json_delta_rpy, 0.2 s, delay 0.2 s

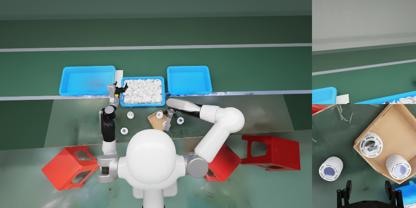R 349 -146 110, 0 -1 -100, 34 94 0, 68. L 561 216 267, 95 -18 -27, -18 -98 0, 69. Camera 56 -20 1273, 32 -2 -95, -3 -100 1

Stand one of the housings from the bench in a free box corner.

{"right": {"position": {"x": -5.5, "y": -29.2, "z": -12.2}, "rotation": {"roll": 0.6, "pitch": -0.2, "yaw": 0.7}, "grip": 1.00}}
